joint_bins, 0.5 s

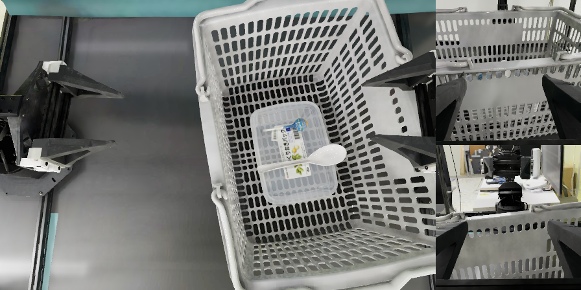R joints 0 -57 67 2 -18 0, 1 -189 329, 1 99 14, 100 0 -2, 66. L joints -1 -53 67 -1 -14 -1, -5 169 302, -1 -100 0, -100 1 3, 66. Camera -135 1 684, 24 4 -97, 2 -100 -4

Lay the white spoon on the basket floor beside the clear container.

128 128 128 128 128 128 253 124 169 74 133 180 117 235
